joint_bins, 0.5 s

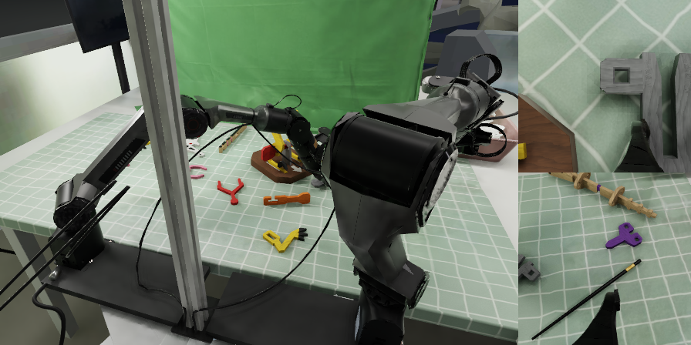R joints -28 56 -43 28 38 -37, 279 -370 227, 75 -8 -66, -10 -100 0, 74. L joints -49 140 -118 5 39 -10, 407 -156 22, 39 -39 -84, -70 -71 0, 32. Camera -390 -207 531, 81 25 -54, 29 -96 0

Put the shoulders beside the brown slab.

128 128 128 128 128 128 190 128 129 126 127 130 128 0
